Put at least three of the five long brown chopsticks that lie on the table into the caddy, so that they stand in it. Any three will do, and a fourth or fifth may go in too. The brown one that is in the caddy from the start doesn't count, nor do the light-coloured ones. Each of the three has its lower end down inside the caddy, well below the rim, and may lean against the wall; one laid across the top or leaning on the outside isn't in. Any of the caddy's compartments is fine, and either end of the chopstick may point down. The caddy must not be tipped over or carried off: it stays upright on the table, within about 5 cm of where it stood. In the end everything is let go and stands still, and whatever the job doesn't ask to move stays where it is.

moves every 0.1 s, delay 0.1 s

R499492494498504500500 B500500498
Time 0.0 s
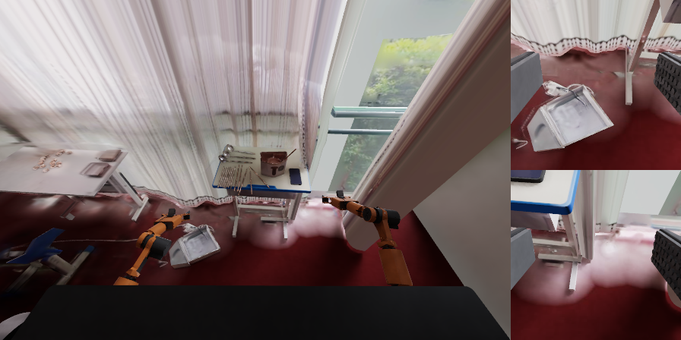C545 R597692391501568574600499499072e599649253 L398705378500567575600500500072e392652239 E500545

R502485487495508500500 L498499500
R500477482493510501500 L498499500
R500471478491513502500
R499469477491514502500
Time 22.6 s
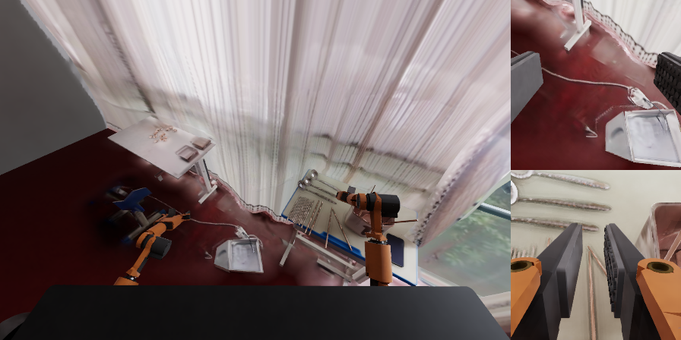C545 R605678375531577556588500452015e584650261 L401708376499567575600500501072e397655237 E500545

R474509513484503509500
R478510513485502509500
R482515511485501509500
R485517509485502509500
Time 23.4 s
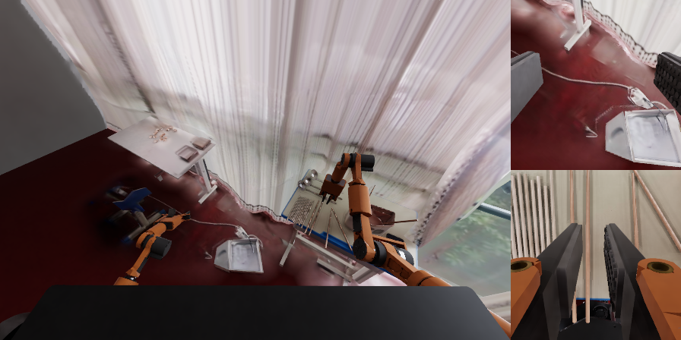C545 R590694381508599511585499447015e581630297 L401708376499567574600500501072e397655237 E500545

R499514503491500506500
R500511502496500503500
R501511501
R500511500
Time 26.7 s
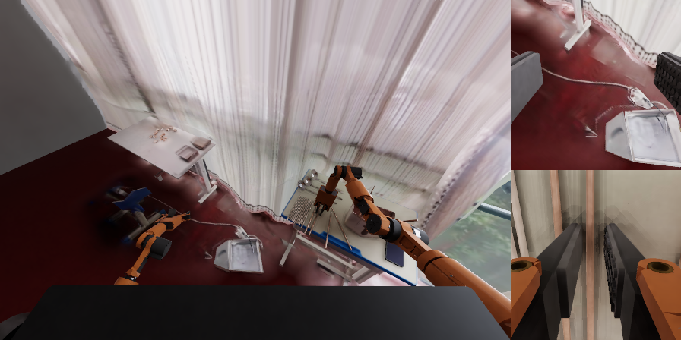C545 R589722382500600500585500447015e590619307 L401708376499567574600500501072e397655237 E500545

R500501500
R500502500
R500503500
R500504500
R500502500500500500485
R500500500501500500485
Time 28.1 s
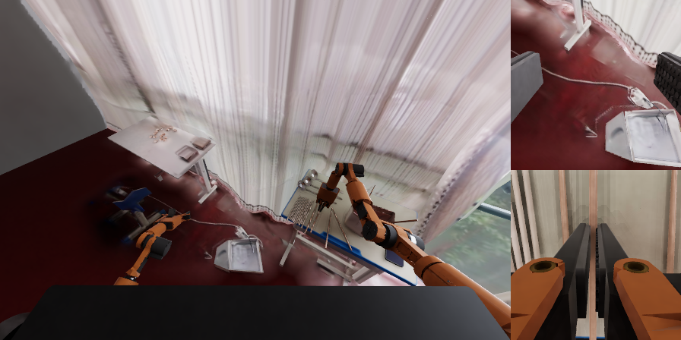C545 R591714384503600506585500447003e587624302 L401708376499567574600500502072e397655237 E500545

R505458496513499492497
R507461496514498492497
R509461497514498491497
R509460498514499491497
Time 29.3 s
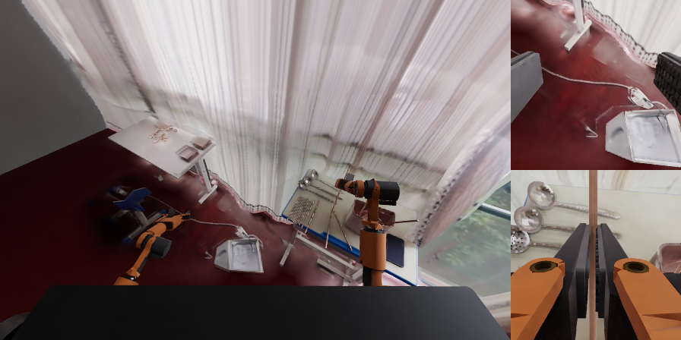C545 R603659381533568565589501454003e582649265 L401708376499567575600500501072e397655237 E500545

R530474495515498492497
R534478494515497492497
R535484494513497494497
R533491493511498495497
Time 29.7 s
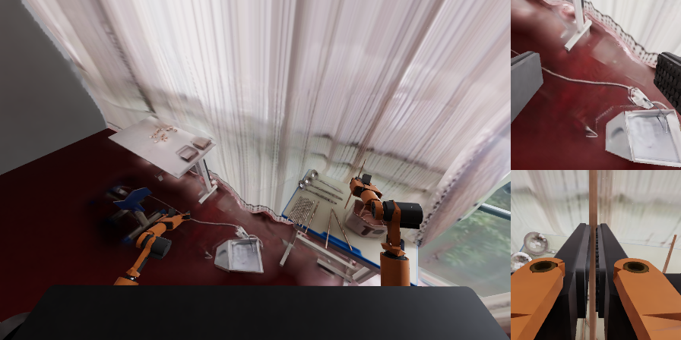C545 R616648379537547580591501458003e593653251 L401708376499567575600500501072e397655237 E500545

R530493494509499495497
R517497496505499497497
R513500497504499499497
R516499498504499499497
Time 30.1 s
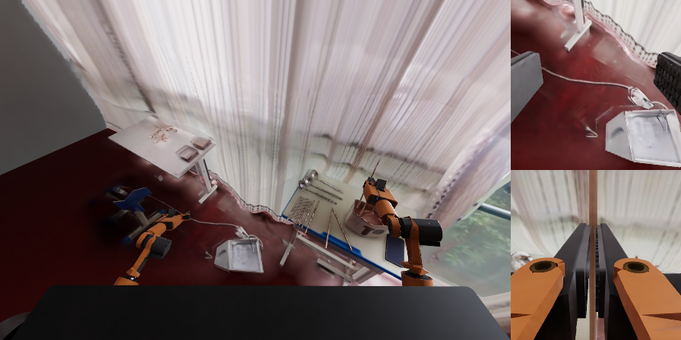C545 R626645377537535586591501460003e604654239 L401708376499567575600500501072e397655237 E500545

R516499498504499498497
R513500498503499498497
R510501498502499499497
R509501499502500499497
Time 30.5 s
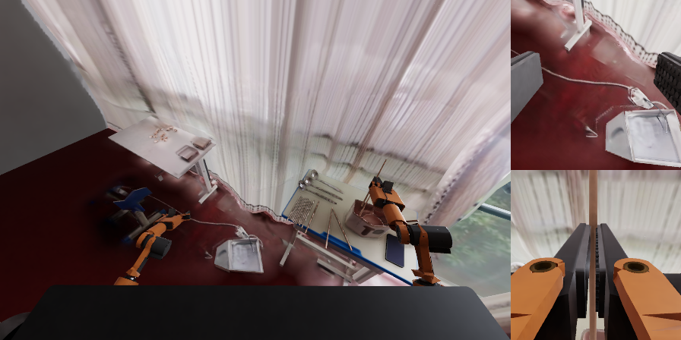C545 R631644376537530588592501461003e610654233 L401708376499567575600500501072e397655237 E500545

R507501499502500499497
R505500499
R506500500501500500497
R506501500502500500497
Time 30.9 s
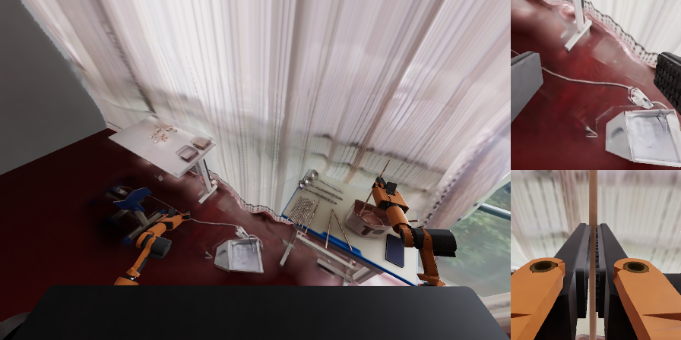C545 R634644375537527589592501462003e612653231 L401708376499567575600500501072e397655237 E500545

R505501499
R504501499
R502501500
hold
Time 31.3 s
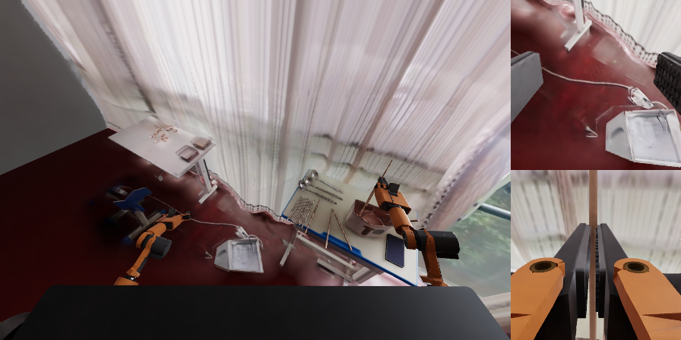C545 R636644375536526590592501462003e613653229 L401708376499567575600500501072e397655237 E500545

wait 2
R501513502
R502526503
R501532500
R499535498
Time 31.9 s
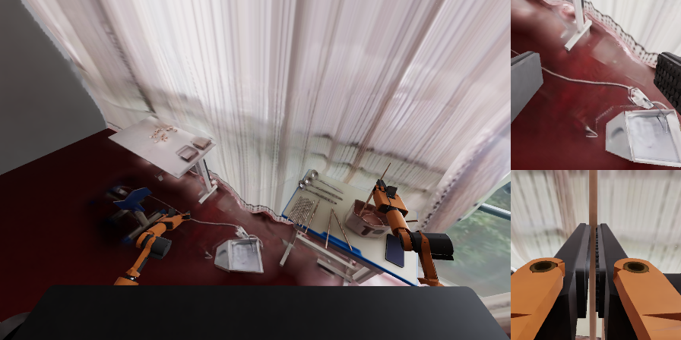C545 R637650376537525590592502462003e612653227 L401708376499567575600500501072e397655237 E500545

R499533498
R499532498
R499533497
R498530497
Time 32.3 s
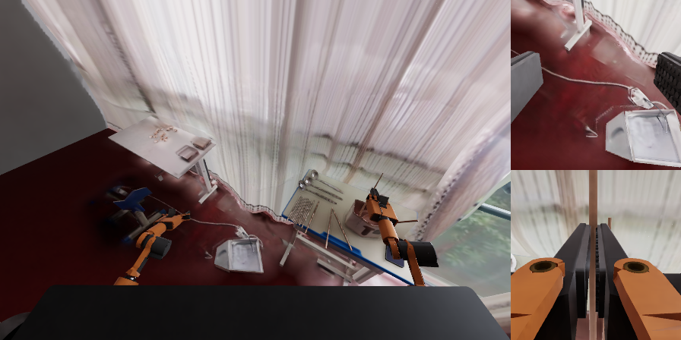C545 R636664375536525590592502462003e607653223 L401708376499567575600500501072e397655237 E500545

R498519498
R499515499
R500516499
R499515499
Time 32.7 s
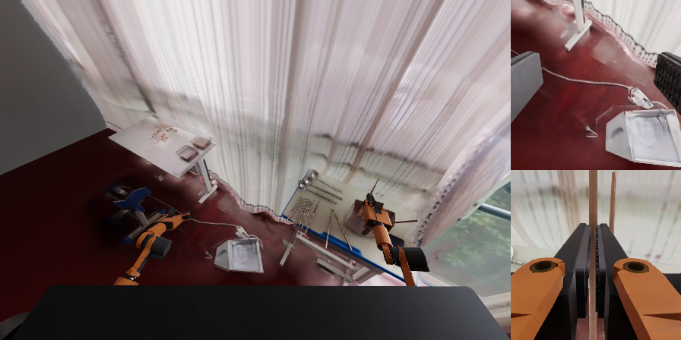C545 R636673374536525590593501462003e603654222 L401708376499567575600500501072e397655237 E500545

R499513499
R500510499
R500508499
R500507500
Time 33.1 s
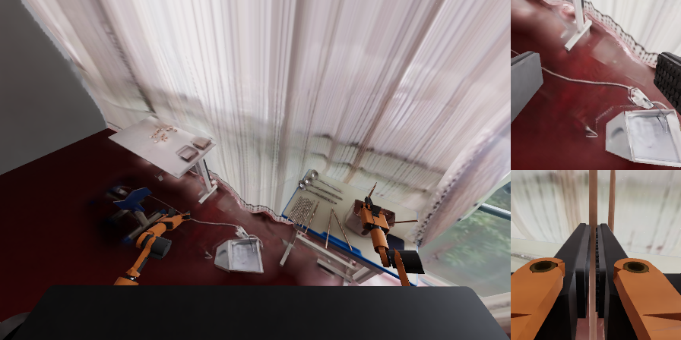C545 R636678374536525590592501462003e601654222 L401708376499567575600500501072e397655237 E500545

R499506500
R500505499
R500505499
R500506500
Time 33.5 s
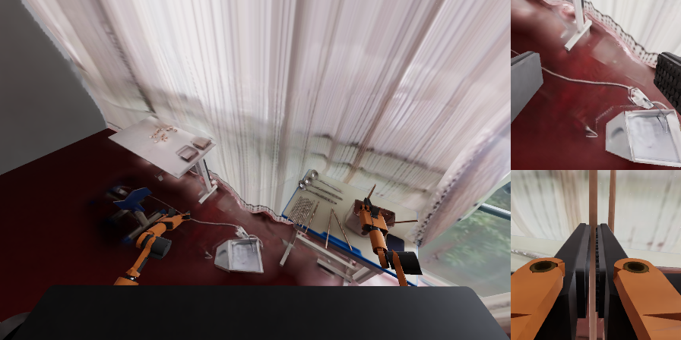C545 R636680374536525590592501462003e599654222 L401708376499567575600500501072e397655237 E500545

R500504500
hold
hold
hold
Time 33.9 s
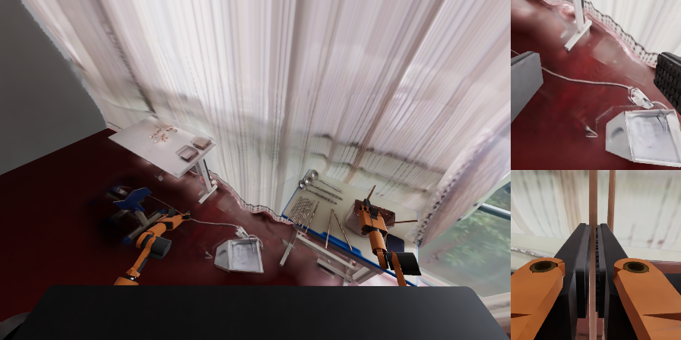C545 R636681373536525590592501462003e599654222 L401708376499567575600500501072e397655237 E500545

hold
R500500500501499500514
R500500500501499500514
R500500500500500500512
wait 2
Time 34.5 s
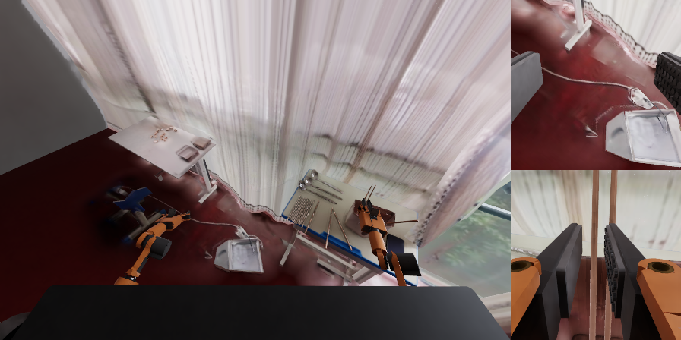C545 R635682374536525590593502462015e599654221 L401708376499567575600500501072e397655237 E500545

hold
hold
R496496490497500501500
R492492480494500502500
R484490478489501504500
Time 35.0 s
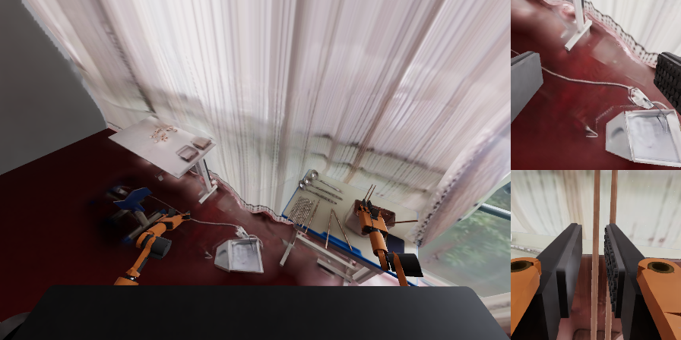C545 R634680371536528589593502462015e600654220 L401708376499567575600500501072e397655237 E500545

R476490481486501505500
R481494487490501504500
R479496501491502504500
R472499510488503505500
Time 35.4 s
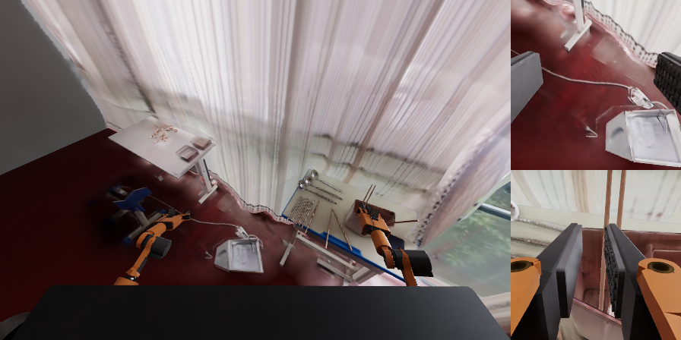C545 R627678363536545582592500460015e601654219 L401708376499567575600500501072e397655237 E500545

R475499510490502505500
R476499512491502505500
R471499516489503506500
R473500515490503505500
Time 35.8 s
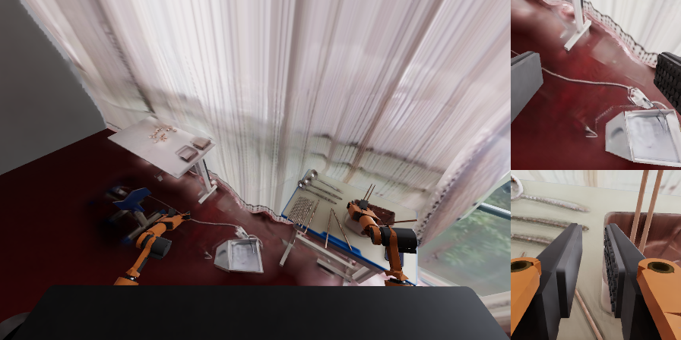C545 R616678368534561572590500456015e592655236 L401708376499567574600500501072e397655237 E500545

R473499516490502505500
R470499517489502506500
R474501513490503505500
R474501515489503506500
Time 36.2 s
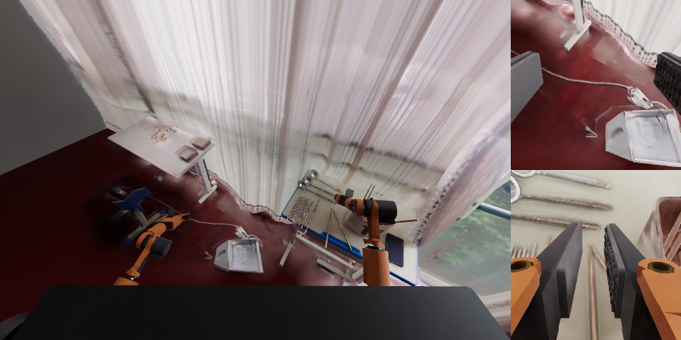C545 R604678375531574560588500453015e581651256 L401708376499567574600500501072e397655236 E500545

R470505516486503508500
R481501511491501505500
R485504510491501505500
R481513510486502508500
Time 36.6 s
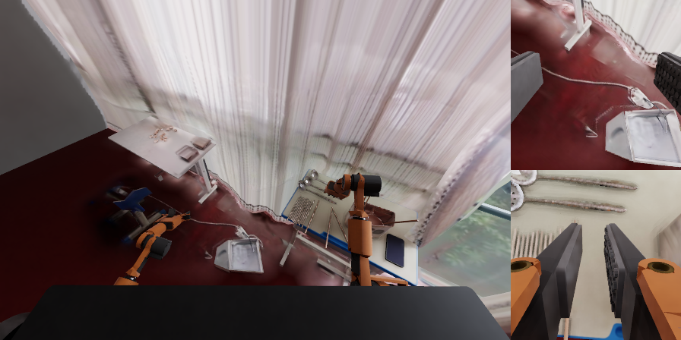C545 R594680380526585545587500450015e574644275 L401708376499567574600500501072e397655237 E500545

R483516510485502509500e504475543
R485516510485502510500e509473542
R490518509485501510500
R493520507485500509500
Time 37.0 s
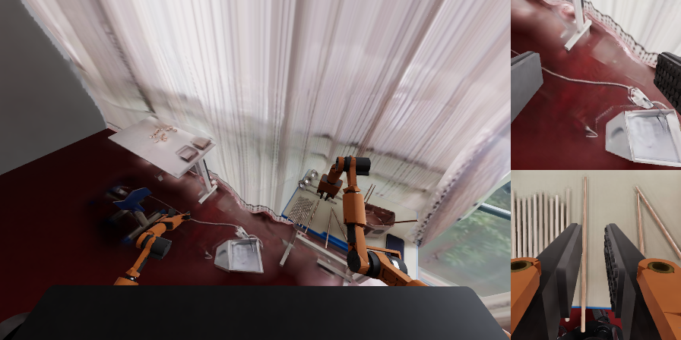C545 R587688383514596523585500448015e576633291 L401708376499567574600500501072e397655237 E500545

R495522504485501509500
R497520504487501509500
R499513503491500506500
R501510502497500502500
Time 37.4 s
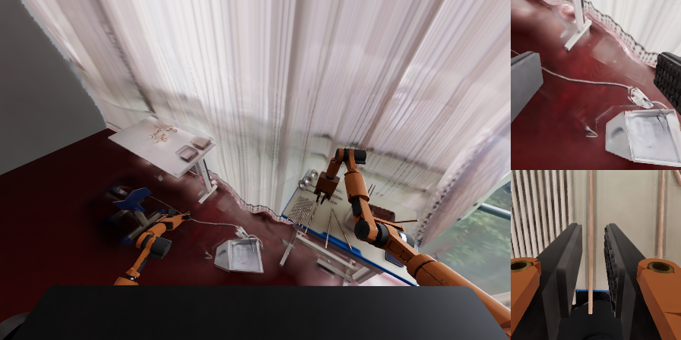C545 R585698384502600502585499448015e582621305 L401708376499567574600500501072e397655237 E500545

R501512501
R500512500
R499509500
R500507500
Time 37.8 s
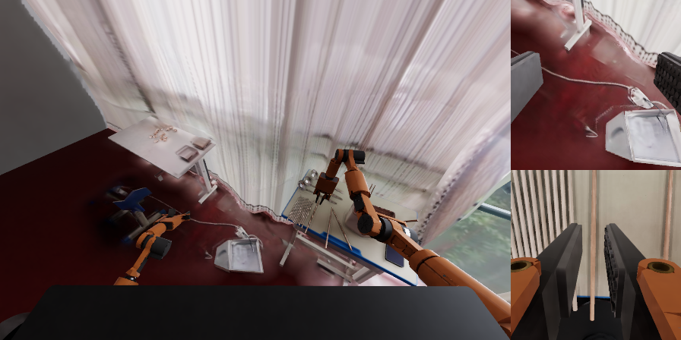C545 R585701386501600501585500448015e584619307 L401708376499567574600500501072e397655237 E500545

R500506501
R501505500
R500504500
R500505500
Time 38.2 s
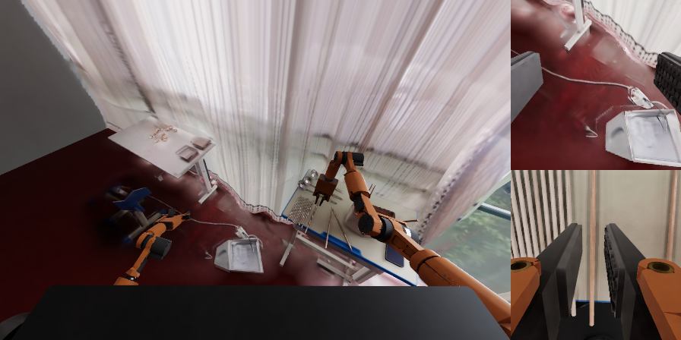C545 R585704385501600501585500448015e584619307 L401708376499567574600500501072e397655237 E500545

R500505500
R500503500
hold
hold
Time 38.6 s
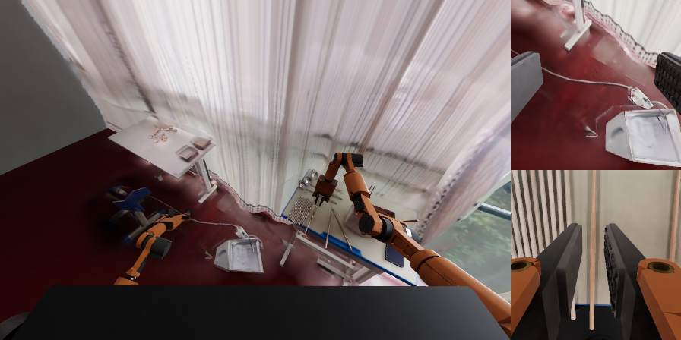C545 R585705385501600501585500448015e585618307 L401708376499567574600500501072e397655237 E500545

hold
R500508501
R500516501
R500518500
R500518500499501500500
R500516501e507489509
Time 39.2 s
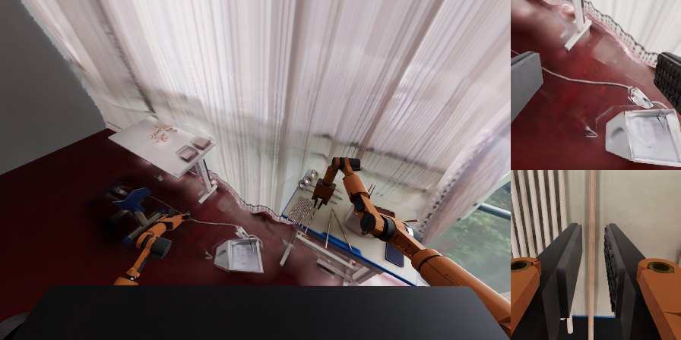C545 R585713384500600500585500447015e586618308 L401708376499567574600500501072e397655237 E500545

R500511500
R501508501
R501509500
R501507500
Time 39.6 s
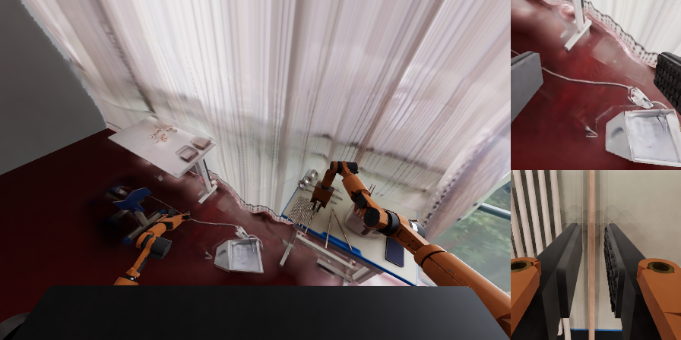C545 R585718385500600500585500447015e588615310 L401708376499567574600500501072e397655237 E500545

R500505501
R500505500
R500505500
R500505500
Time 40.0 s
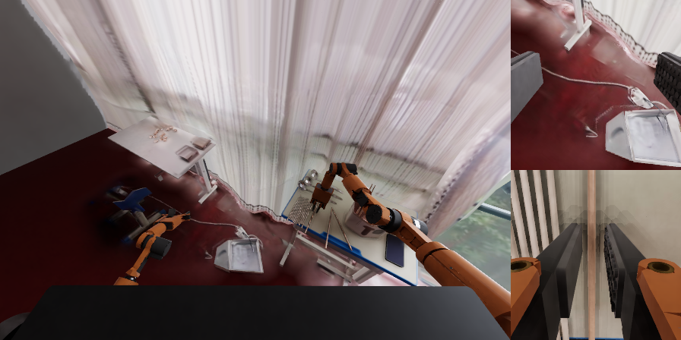C545 R585721385500600500585500447015e589613312 L401708376499567574600500501072e397655237 E500545

R501504500
hold
Re502495503
Re501496503
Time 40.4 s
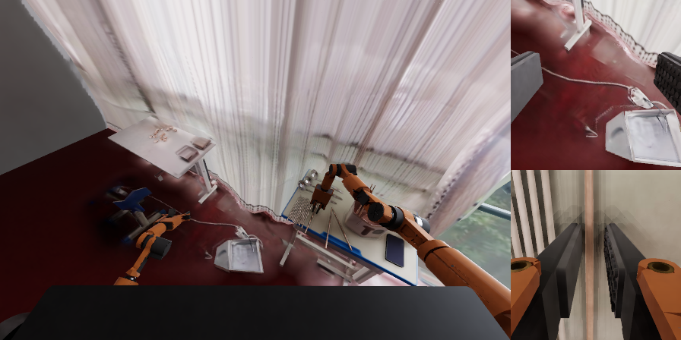C545 R585722384500600500585499447015e590612313 L401708376499567574600500501072e397655237 E500545

hold
hold
hold
hold
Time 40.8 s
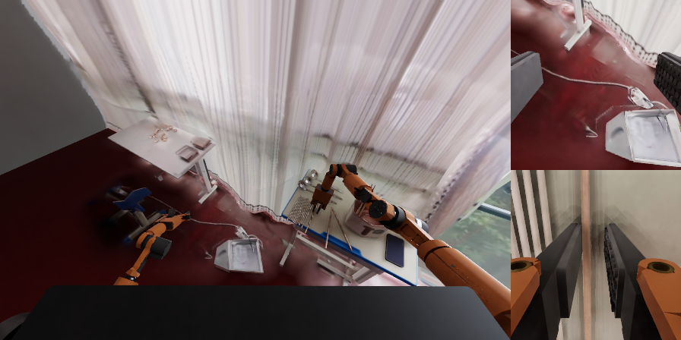C545 R586722385500600500585499447015e591611313 L401708376499567574600500501072e397655237 E500545

hold
R498500502e505489507
R496500503e506484510
R496501501
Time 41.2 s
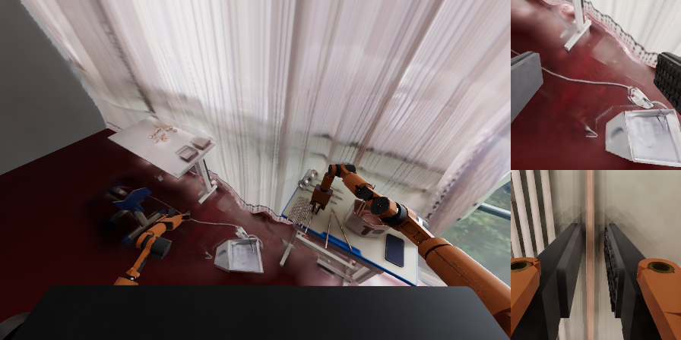C545 R584722385500600500585499447015e592608314 L401708376499567574600500501072e397655237 E500545

R500502502
R500502501
R500502501
R500501500499500500485
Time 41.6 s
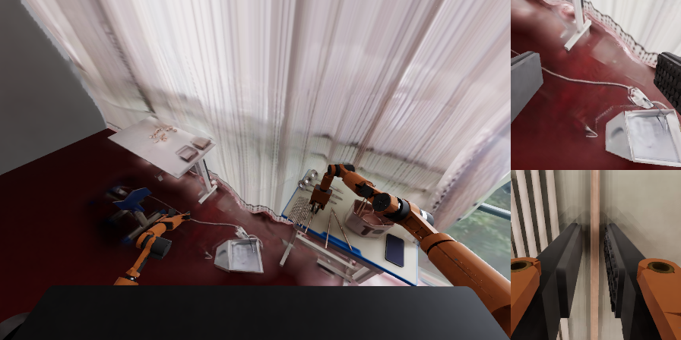C545 R584723385500600500585500447015e593606316 L401708376499567574600500501072e397655237 E500545

R501500500499499500485
R501500501500499500492
hold
hold
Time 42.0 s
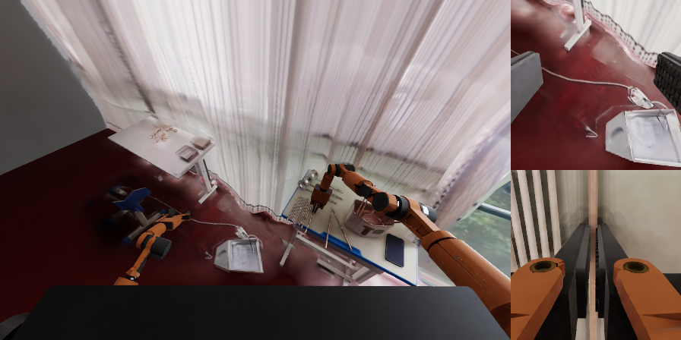C545 R584723385500600500585500447003e593605316 L401708376499567574600500501072e397655237 E500545

hold
R500488500501500499497
R500476501503500498497
R502461500508499495497e462569446
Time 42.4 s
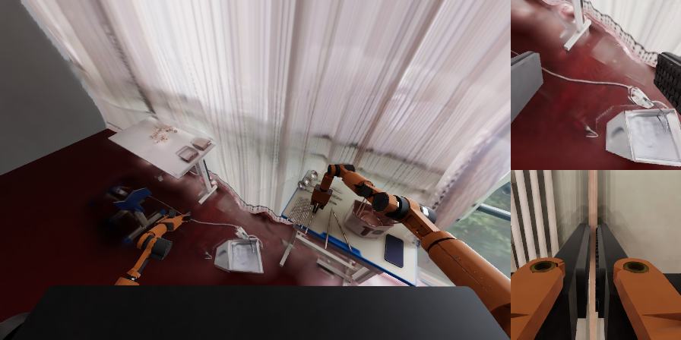C545 R585718388502600501585499447003e592606316 L401708377499567574600501502072e398653237 E500545

R503452499513499494497e457585435 Le499505500
R498443496517496492497e463575434 L500507500
R495440491519495491497e472554441 L500505500
R499450491517496491497e483538453 L500502500
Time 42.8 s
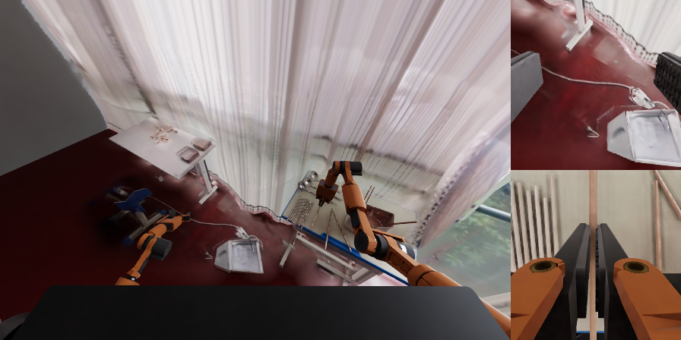C545 R590702389512598518585499447003e581627299 L400708377498567575600501502072e398653237 E500545

R503456497515497492497
R504459498515497492497
R505458498515497492497
R504459498515497492497
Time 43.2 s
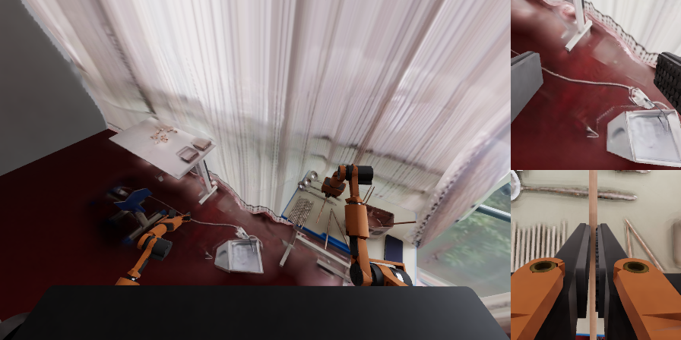C545 R593681388524588541586500449003e577639283 L400709377498567575600501502072e398653237 E500545

R504458499515497491497
R507460498515496491497
R510463498515496492497e516515475
R515467496515496493497
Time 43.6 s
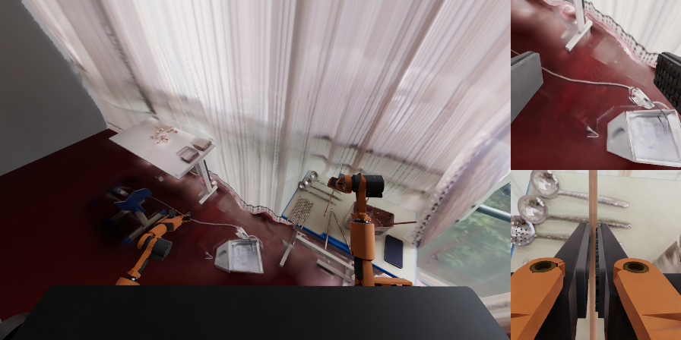C545 R598663387533573560588500452003e579645272 L400709377498567575600501502072e398653237 E500545

R518469495515496493497
R522475494515495492497
R528478492515495492497
R527487491513496494497
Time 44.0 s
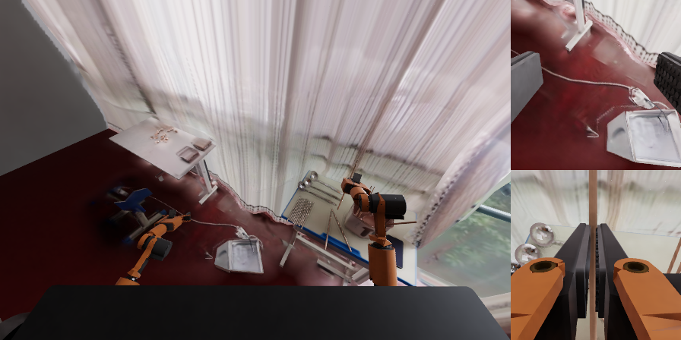C545 R610650384537552577590501456003e590650258 L400709377498567575600501502072e398653237 E500545

R525492493511496496497
R522495493509496496497
R511498496505497497497
R507500497503497499497
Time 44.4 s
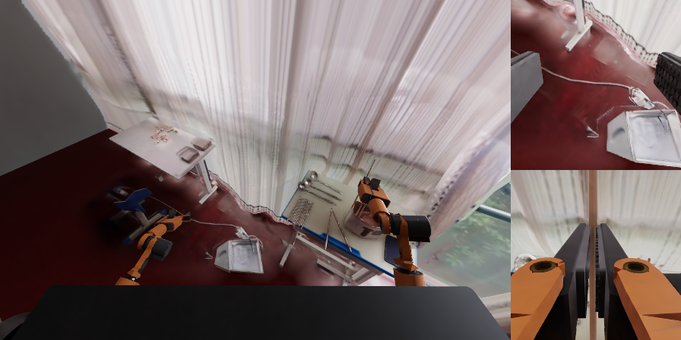C545 R623646380538537585591501458003e603652243 L400709377498567575600501502072e398653237 E500545

R508501497504497499497
R508501497504497499497
R505502498503497499497
R503502499e505500491
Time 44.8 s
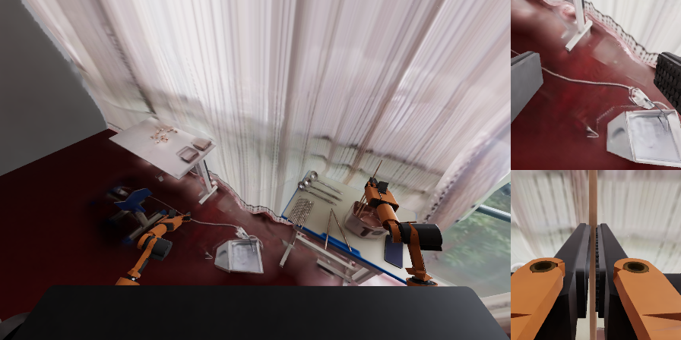C545 R629644379537530588592501461003e610652237 L400709377498567575600501502072e398653237 E500545

R500502500501498500497e502500494
R498502500
R497503500501498500497
R497503500
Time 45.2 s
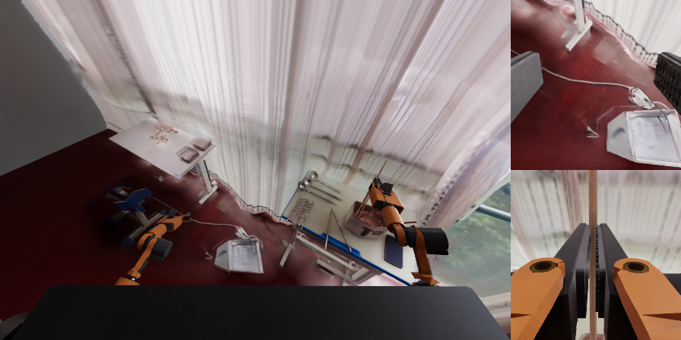C545 R632644378537528589592501461003e612651234 L400709377498567575600501502072e398653237 E500545

R497503500501498500497
R497502500
R496503500
R494503501
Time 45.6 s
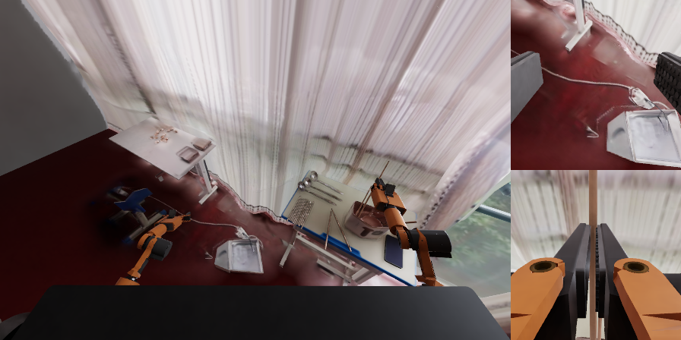C545 R634643378537526589592501461003e613651232 L400709377498567575600501502072e398653237 E500545

R492503502
R492503502
R492503501
R495502501
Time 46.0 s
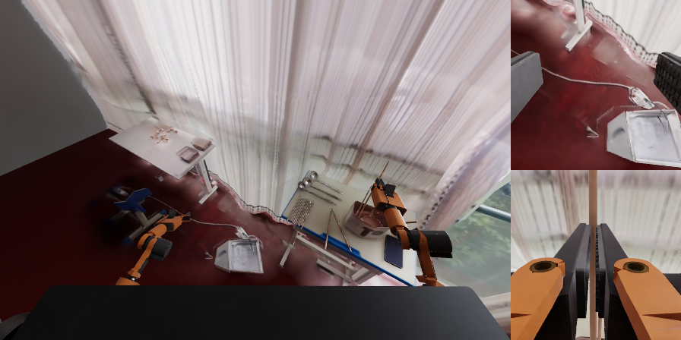C545 R634644378537526589592501462003e614651232 L400709377498567575600501502072e398653237 E500545

R497502501
hold
hold
hold
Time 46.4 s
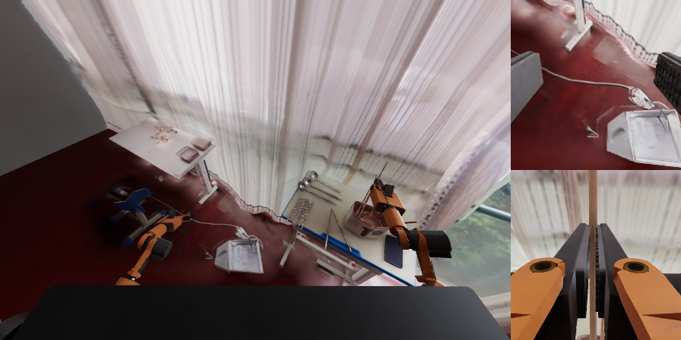C545 R633644378536527589593501462003e613651231 L400709377498567575600501502072e398653237 E500545

hold
R500513499501500500497
R500525498502500500497
R499532497
R499535496
R499532497
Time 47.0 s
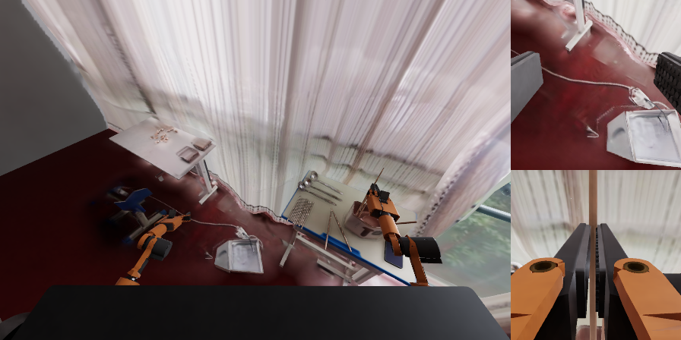C545 R633654377536525590593502463003e610651227 L400709377498567575600501502072e398653237 E500545

R498532497
R498534497
R498530497
R499518499
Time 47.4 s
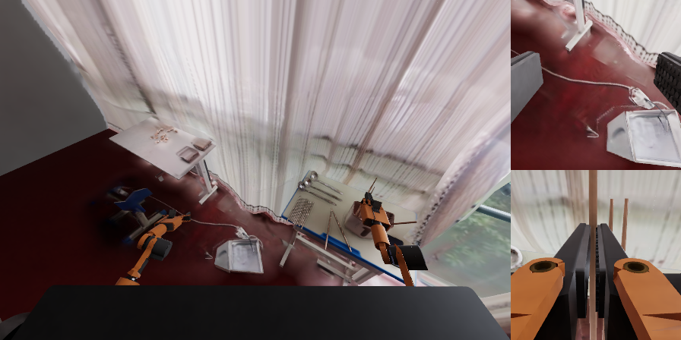C545 R632668376535525590593502463003e605652224 L400709377498567575600501502072e398653237 E500545

R499515499
R500516499
R499515498
R499512499
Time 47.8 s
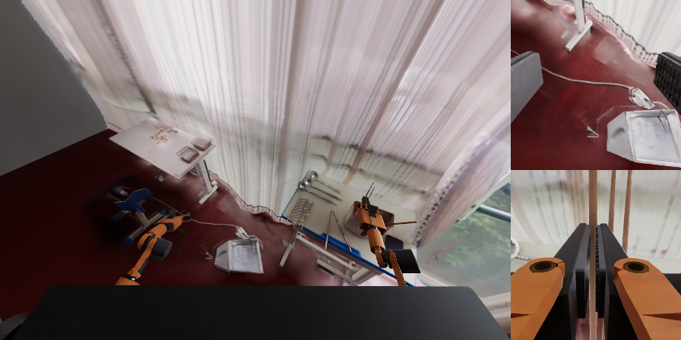C545 R632675376535525590593502463003e601652223 L400709377498567575600501502072e398653237 E500545

R500510499
R500508499
R499506500
R500505500
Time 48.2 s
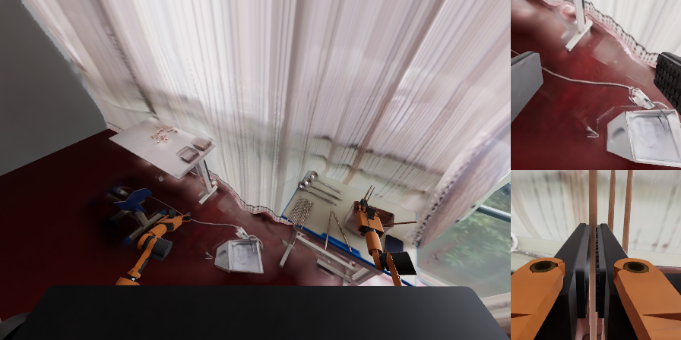C545 R631679375536525590593502463003e599652223 L400709377498567575600501502072e398653237 E500545

R500505499
R500506499
R500506500
R500503500
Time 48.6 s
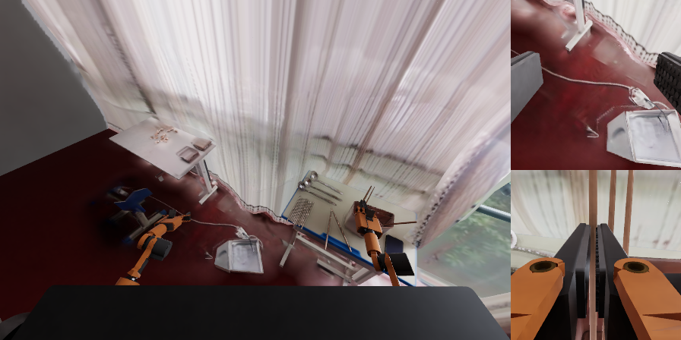C545 R631681375535525590593502463003e597652223 L400709377498567575600501502072e398653237 E500545

hold
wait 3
R500501500500500500514
R500501500500500500514
R500500500500500500512
